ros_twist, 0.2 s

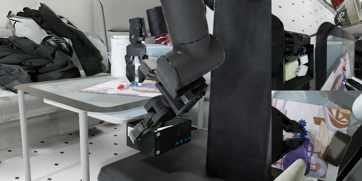R 342 -106 18, 3 -4 -100, -80 -59 0, 18. L 22 199 -78, 67 0 -74, 0 -100 0, 2. Camera -510 720 198, 71 -68 -18, -69 -72 0

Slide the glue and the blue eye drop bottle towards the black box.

right_twist: {linear: {x: -0.081, y: 0.122, z: -0.001}, angular: {x: 0.01, y: 0.02, z: -0.41}}
right_gripper: {position: 0.018}
left_twist: {linear: {x: 0.000, y: 0.000, z: 0.000}, angular: {x: 0.00, y: 0.00, z: 0.00}}
left_gripper: {position: 0.000}
